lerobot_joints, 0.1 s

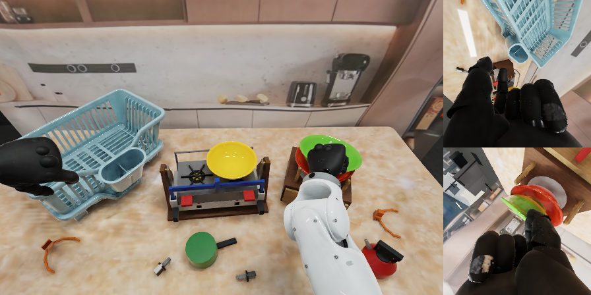R joints -91 -81 79 -105 -130 16 35, 516 -276 186, 45 -22 -87, -78 38 -50, 1, tips 6 -145 176, -1 -153 177, -10 -140 106, 3 -137 95, 18 -130 87. L joints 131 -17 -129 -113 69 -46 9, 387 346 270, 0 -1 -100, 77 -64 0, 24, tips -4 137 180, -2 172 178, -15 141 92, 4 140 85, 17 139 82. Camera 92 -13 692, 70 2 -71, 2 -100 -1
{"right_j1.pos": -90.8, "right_j2.pos": -81.4, "right_j3.pos": 78.5, "right_j4.pos": -105.0, "right_j5.pos": -130.0, "right_j6.pos": 16.0, "right_j7.pos": 35.1, "right_grip.pos": 1, "right_thumb_x.pos": 6.1, "right_thumb_y.pos": -145.2, "right_thumb_z.pos": 176.3, "right_index_x.pos": -1.3, "right_index_y.pos": -153.3, "right_index_z.pos": 177.2, "right_middle_x.pos": -9.6, "right_middle_y.pos": -140.3, "right_middle_z.pos": 105.7, "right_ring_x.pos": 3.1, "right_ring_y.pos": -137.3, "right_ring_z.pos": 94.9, "right_little_x.pos": 18.3, "right_little_y.pos": -130.3, "right_little_z.pos": 87.4, "left_j1.pos": 131.0, "left_j2.pos": -16.9, "left_j3.pos": -128.7, "left_j4.pos": -112.7, "left_j5.pos": 68.7, "left_j6.pos": -45.6, "left_j7.pos": 8.9, "left_grip.pos": 25, "left_thumb_x.pos": -4.3, "left_thumb_y.pos": 137.4, "left_thumb_z.pos": 180.5, "left_index_x.pos": -2.3, "left_index_y.pos": 171.6, "left_index_z.pos": 177.9, "left_middle_x.pos": -14.6, "left_middle_y.pos": 140.8, "left_middle_z.pos": 92.0, "left_ring_x.pos": 3.7, "left_ring_y.pos": 140.2, "left_ring_z.pos": 85.1, "left_little_x.pos": 17.1, "left_little_y.pos": 139.1, "left_little_z.pos": 81.5}

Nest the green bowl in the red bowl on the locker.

{"right_j1.pos": -91.0, "right_j2.pos": -81.5, "right_j3.pos": 78.3, "right_j4.pos": -103.7, "right_j5.pos": -129.9, "right_j6.pos": 16.9, "right_j7.pos": 34.0, "right_grip.pos": 0, "right_thumb_x.pos": 6.0, "right_thumb_y.pos": -145.2, "right_thumb_z.pos": 176.4, "right_index_x.pos": -1.4, "right_index_y.pos": -153.7, "right_index_z.pos": 177.5, "right_middle_x.pos": -9.6, "right_middle_y.pos": -140.3, "right_middle_z.pos": 105.7, "right_ring_x.pos": 3.1, "right_ring_y.pos": -137.3, "right_ring_z.pos": 94.9, "right_little_x.pos": 18.3, "right_little_y.pos": -130.3, "right_little_z.pos": 87.4, "left_j1.pos": 131.0, "left_j2.pos": -16.9, "left_j3.pos": -128.7, "left_j4.pos": -112.7, "left_j5.pos": 68.7, "left_j6.pos": -45.6, "left_j7.pos": 8.9, "left_grip.pos": 29, "left_thumb_x.pos": -4.1, "left_thumb_y.pos": 137.5, "left_thumb_z.pos": 180.4, "left_index_x.pos": -2.2, "left_index_y.pos": 171.5, "left_index_z.pos": 177.9, "left_middle_x.pos": -14.6, "left_middle_y.pos": 140.8, "left_middle_z.pos": 92.0, "left_ring_x.pos": 3.7, "left_ring_y.pos": 140.2, "left_ring_z.pos": 85.1, "left_little_x.pos": 17.1, "left_little_y.pos": 139.1, "left_little_z.pos": 81.5}
